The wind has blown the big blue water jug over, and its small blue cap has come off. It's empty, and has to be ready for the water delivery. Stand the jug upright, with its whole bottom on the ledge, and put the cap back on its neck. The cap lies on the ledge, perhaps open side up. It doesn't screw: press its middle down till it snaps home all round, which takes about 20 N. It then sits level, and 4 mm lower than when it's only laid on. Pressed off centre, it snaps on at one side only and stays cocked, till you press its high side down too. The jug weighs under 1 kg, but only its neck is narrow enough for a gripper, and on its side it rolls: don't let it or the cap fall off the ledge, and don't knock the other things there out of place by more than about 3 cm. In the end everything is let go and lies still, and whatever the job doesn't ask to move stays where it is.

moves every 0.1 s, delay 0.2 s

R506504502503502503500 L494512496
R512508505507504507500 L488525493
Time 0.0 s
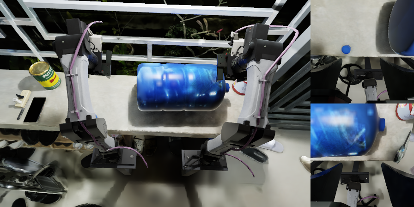C560 R583641357499587549600501501087 L444641361499588547600501499087

R516509506510505510500 L484532488499500500500
R514504503513504511500 L484530485
R509500502514502511500 L487525487502503500500
R508500503514502511500 L487526488502504499500
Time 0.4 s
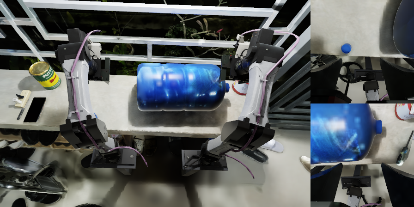C560 R589646360497585553600507494087 L440652359498590544600501502087

R508501505515502512500 L486527489502504499500
R508502506514502512500 L486528489502504499500
R508502505514502513500 L487529489502505499500
R508501506515502513500 L486529489502505500500
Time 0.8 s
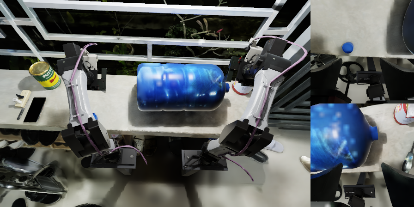C560 R595649362493578563598518489087 L434664355499591542600500503087

R507500506515503513500 L487529489502505500500
R506499506515503513500 L486529490502504500500
R506499506515504514500 L486529490502504500500
R506499505514504513500 L486528491502504500500
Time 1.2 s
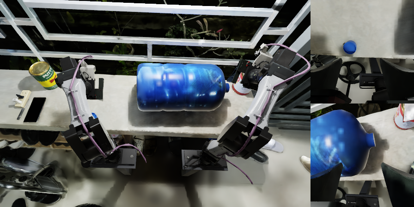C560 R601654365488569572594530486087 L429676350499591540600500502087

R505499504514504514500 L486529491502504500500
R505499505514504515500 L485530491502504500500
R504499504514504515500 L486531491502504499500
R503499504513504515500 L486533491501505499500
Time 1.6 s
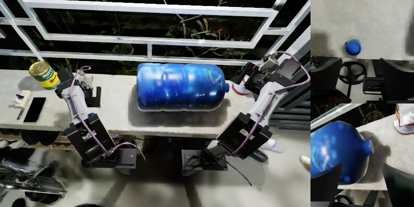C560 R607658367487558580589543484087 L423688346499592540600500503087

R502501504512504516500 L486535492500505499500
R502501504511505516500 L486535492500505499500
R503505503512506520500 L492522495501504499500
R504509503512507523500 L498509498502504498500
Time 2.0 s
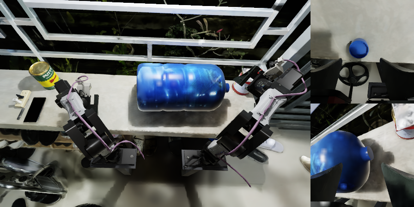C560 R611661369486546588583554484087 L418700342499592539600500502087

R502513502511507526500 L500500503503504499500
R499515502510507528500 L500499504503503499500
R496518500509507530500 L500499504503502499500
R494518499508507532500 L500499504503502499500
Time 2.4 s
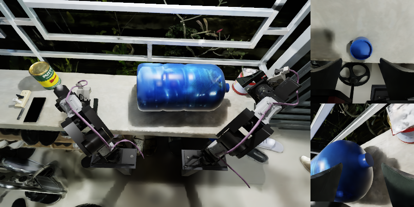C560 R615665371489531594572568486087 L416704341501593538600499501087

R490519498506507533500 L500499503
R488519497505507534500 L501499502
R488520496504507533500
R488520496503507533500
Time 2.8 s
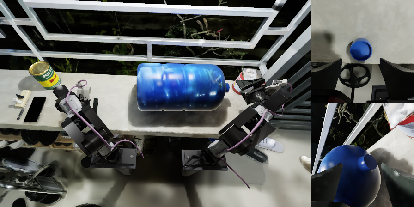C560 R615671372491519598554584489087 L416704341502592540600498499087

R489519496503507532500
R491516497502506529500
R493514498501506525500
R497508499500505518500
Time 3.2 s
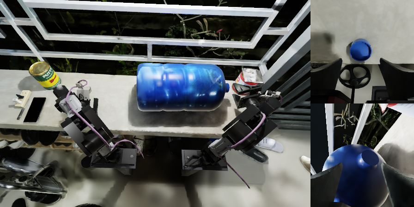C560 R611678371494512599530595490087 L417703342503591540600498498087

R498506499501504515500
R499505500502504512500
R498508500501504512500
R497509500500504513500
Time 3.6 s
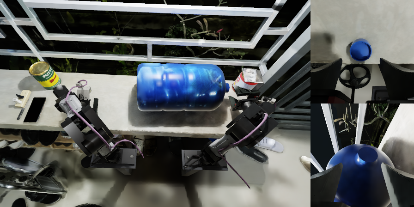C560 R610681370497510599513599491087 L417703342503591540600498498087

R497508500501503512500
R497506501501502510500
R497504501500501508500
R498501502500501505500
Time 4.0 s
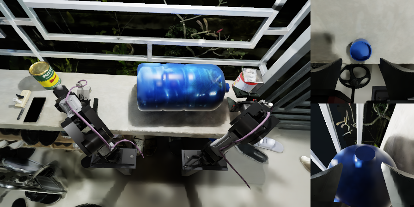C560 R610683369499509600503600491087 L417703342503591540600498498087

R498499502
R498499502
R498500502
R499500502
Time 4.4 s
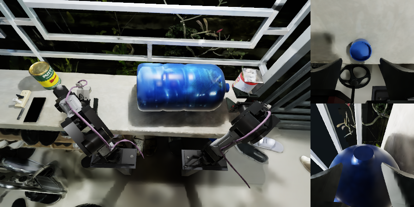C560 R609684369500509600498600491087 L417703342503591540600498498087

hold
hold
hold
hold
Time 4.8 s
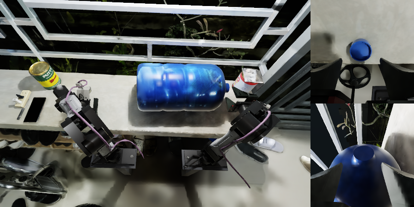C560 R609684369500509600497600491087 L417703342503591540600498498087

R500502509 L499509500
R500503517 L499518501
R501502515 L502518498
R506498517 L505521495496500498500
R508494519502503497500 L503519497
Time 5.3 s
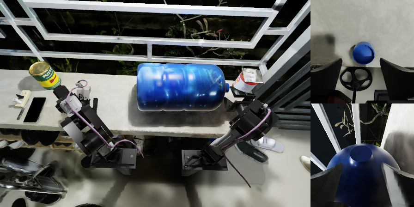C560 R607687372498510599496599489087 L415705343501591542600500498087

R507494521502503497500 L504520497
R508493515502503497500 L505516496497500498500
R508492513502502497500 L505513496
R506492512503502497500 L504512497
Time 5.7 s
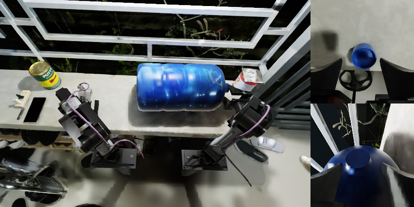C560 R606688376499511599495599489087 L415710343501591541600500499087

R503492513503501497500 L505513497
R503493513 L505514497
R503493513 L505514497
R504492512502501498500 L505513497
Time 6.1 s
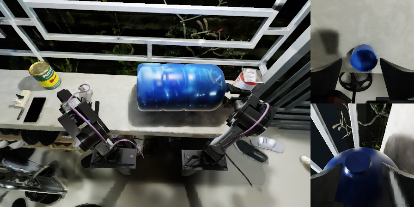C560 R605688378500511599496599489087 L415713343500591541600500499087

R505491510502501498500 L505510496
R507491508502501498500 L505507496
R507491507502501498500 L505506497
R507492506502501498500 L505505497
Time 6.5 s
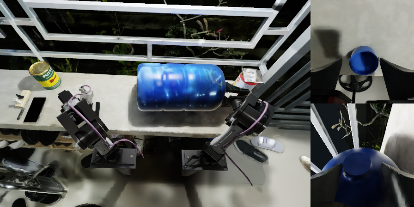C560 R604689380500511599496599489087 L415715343501591541600500499087

R506492506502500498500 L504505497
R506492506502500498500 L504505497
R504494504 L504504498
R502497502 L503503499
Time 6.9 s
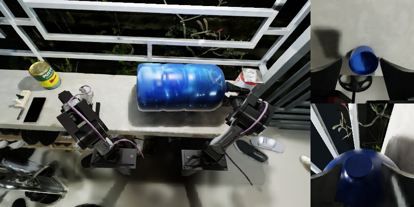C560 R605688381501510599497599490087 L415716342501591541600500499087

L502501500
hold
hold
hold
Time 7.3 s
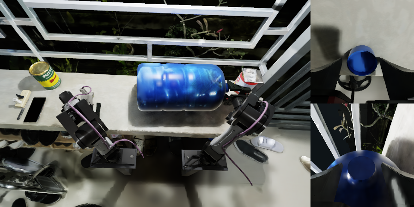C560 R606687382501510600497600491087 L416717342502592540600499499087

hold
R500499500500500499460 L500500500500500500460
R500499500500500499460 L500500500500500500460
R500499500501500499468 L500500500500500500468
R500499500501500500482 L500500500500500500482
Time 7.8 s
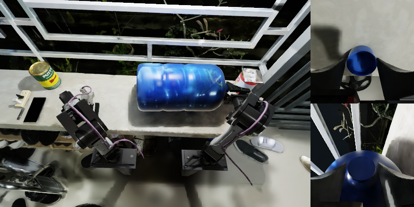C560 R606687382501510600497599490063 L416717342502592540600499499064

R500499500501500500483 L500500500500500500482
R500499500501500500483 L500500500500500500482
hold
hold
R498490500500500498490
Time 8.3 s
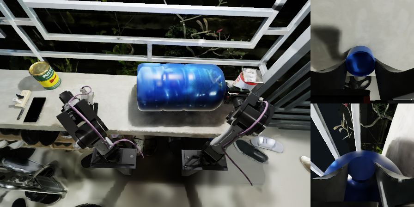C560 R606687382501510600498600491056 L416717342502592540600499499057

R497481500500500496490
R497466500500500493490 L500489500
R497453500502500491490 L500477500
R498435502505498487490 L504460506507501501490
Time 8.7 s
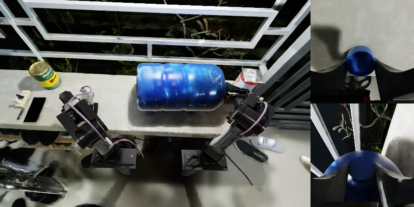C560 R606687382502513599498599487056 L416717342502592540600498499057

R500423504507497486490 L505444517515503505490
R503414504508497485490 L512436527523505506490
R504410504508498485490 L521437531527507504490
R505407503507498483490 L528441529528507501490
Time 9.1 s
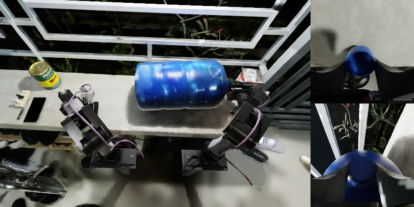C560 R606675382503516599508598484056 L420708341503591542600498497057

R503428501507498489490 L522459520520505499490
R503427499508498488490 L524463518520505498490
R504425498506499488490 L528463519521506499490
R505413497506498484490 L535457520525508499490
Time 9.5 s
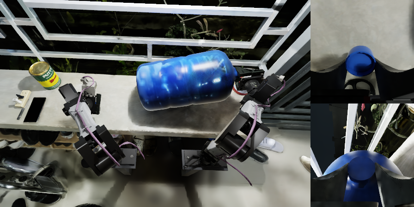C560 R608656384504514599526596486056 L426692349501578562600505492057

R502423496508498487490 L526468513518506498490
R501420493509499485490 L526471510517505497490
R501421491506499486490 L528469511519506497490
R497411492506499482490 L533459511523507497490
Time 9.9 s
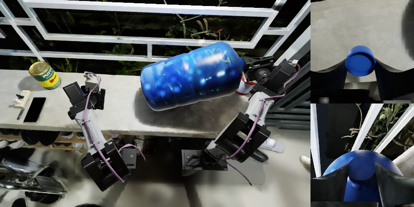C560 R610640386504513599541590487056 L433681355504563578599511487057

R496426493507499487490 L523469505516505496490
R494431494506500488490 L523470503515505495490
R482438496503500490490 L524466503518505496490
R471429497504499486490 L529457502523507496490
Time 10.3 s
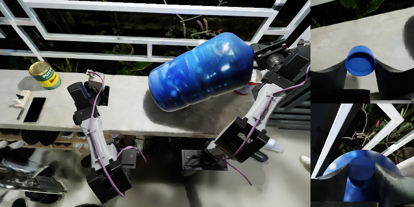C560 R611620384505509599561579489056 L440671359508545589598514484057

R459432499506498485490 L527457499521506495490
R456442498507498487490 L523465496517506494490
R457455498506499491490 L520468496516505494490
R456462496506499493490 L519471495515505494490
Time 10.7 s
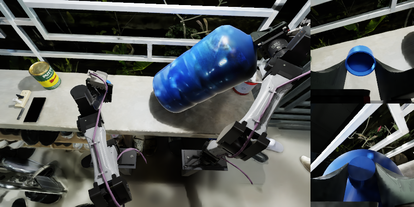C560 R603607386504510599575565490056 L448657360514521597597519482057

R454465494506499493490 L519469493515505494490
R454469492505499493490 L517468492515505494490
R453473490505499493490 L516468491515505494490
R454477490505499493490 L516469491514505494490
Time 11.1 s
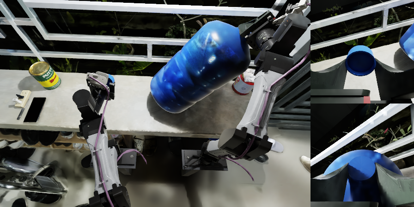C560 R589601388501508600583556495056 L453646360519502598596519481057

R455481490504499493490 L516469490514504494490
R457486491503499493490 L514467489514504494490
R458489491502499494490 L511467489515503494490
R460492491501499494490 L509467489515502494490
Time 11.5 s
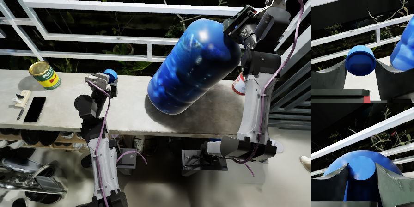C560 R573596388496504600590545501056 L459636357525484595596519478057

R461494492501499494490 L510468488514502493490
R461495491501499494490 L508467487514502493490
R461497492500500494490 L506466486515501492490
R461498492500500494490 L506466486515501492490
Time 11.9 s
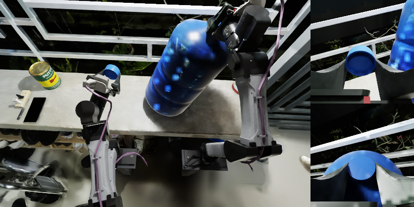C560 R557593386492502600594533507056 L464625354529466589595520476057

R462498492500501494490 L506466485515501492490
R463498493500502494490 L504466486515501492490
R464499494501503494490 L503465486515501492490
R465499493501503494490 L503466487514501492490
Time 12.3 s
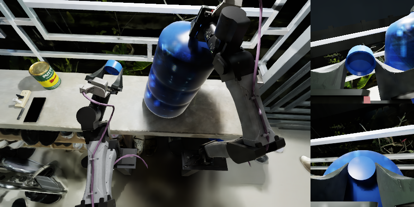C560 R542593383487502599597521512056 L468613350531448580595519475057

R467499493501504494490 L503468490512501492490
R467499494502504494490 L504463488514500492490
R468500494502505495490 L504456485517500492490
R476499495502505496490 L501457485516498493490
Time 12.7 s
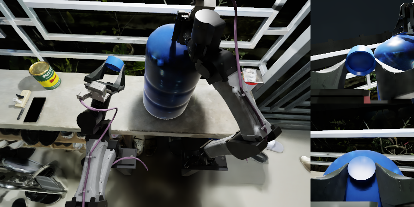C560 R527594380485502599599509514056 L472604346532434568595517472057

R479500496502504497490 L499456485517498493490
R479501497502503496490 L500455484518498493490
R479502498501502496490 L501458486516498493490
R487502499 L501463487513498494490
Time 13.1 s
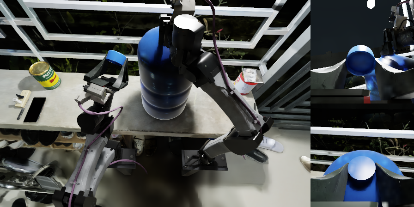C560 R517595377488500599599502512056 L475592341530421553594515470057

R493502500 L499466488512497495490
R496502501 L497468487512497495490
R496502501 L497472489510497496490
R496502501 L497478491507497497490
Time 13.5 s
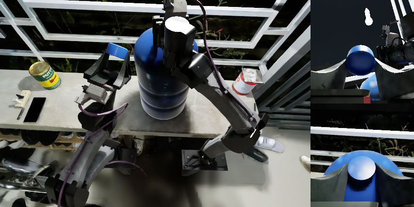C560 R514594377490499599599500510056 L478583338527413541594515469057

R496502501 L496480491507497497490
R496502501 L495480490507497497490
R496502501 L496480491507498497490
R497502500 L496481491507498497490
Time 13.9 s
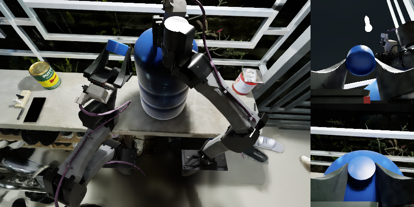C560 R514594377490499600600500510056 L479579337525410536594515470057

R497502500 L496481491507498497490
R498502500 L496482491506498497490
R498502500 L496484492505498497490
R498502500 L495486492504497498490
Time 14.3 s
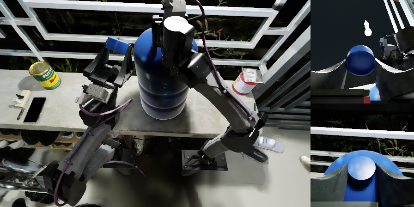C560 R513594377490499600600499510056 L480576336524408531594515470057

R498502500 L494488493504497498490
R498502500 L493488493504497498490
R498502500 L493489493503497498490
R498502500 L494489494503497498490
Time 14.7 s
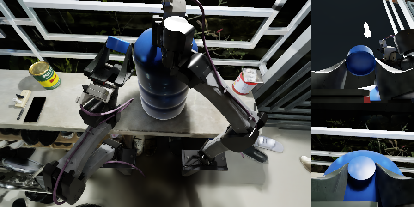C560 R513594377490499600600499510056 L480575335524408530594515470057

R498502500 L494491495502498499490
R498502500 L496495496
R498501500 L498497497
R498502500 L499498497
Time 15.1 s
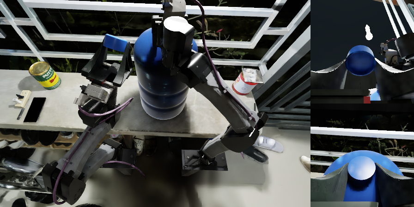C560 R513594377490499600600499510056 L479573334522407528595514471057

R498502500
R499502500
hold
hold
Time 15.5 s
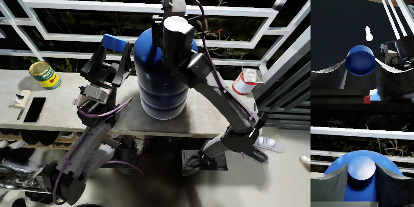C560 R513594377490499599599499510056 L479572333522406527595514472057

hold
hold
R501501502500500500532
R503500505500500500532
R506500507500501500523
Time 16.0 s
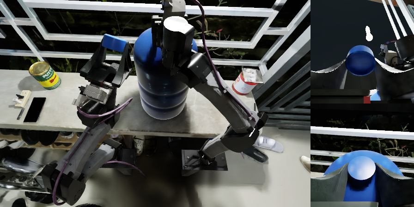C560 R513594377489499599599499511060 L479572333522406527595514472057

R510498509
R511498509
R510497507
R508497505
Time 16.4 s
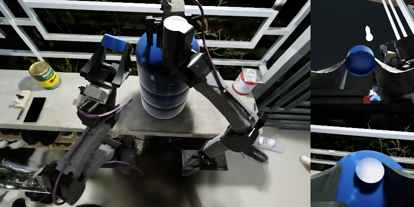C560 R512595377487500599599499513087 L479572333522406527595514472057

R508497505
R508497504
R508497504
R507497503
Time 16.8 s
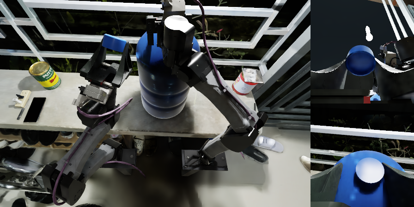C560 R512595378487500599599499513087 L479572333522406527595514472057

R506496502
R505496501
R505496500
R504496499
